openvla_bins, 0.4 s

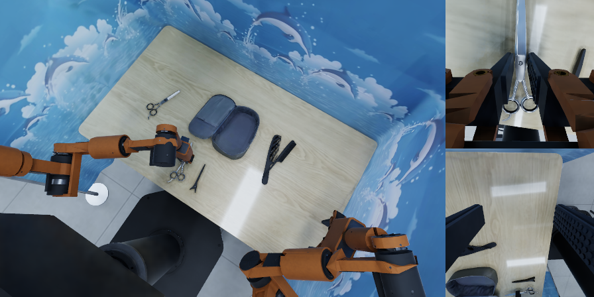R 264 242 752, -2 28 96, -54 80 -25, 72. L -141 39 992, 0 26 97, 93 35 -9, 16. Camera 996, 0 -25 -97

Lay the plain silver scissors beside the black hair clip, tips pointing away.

128 128 128 128 128 128 253 129 129 132 128 128 128 0
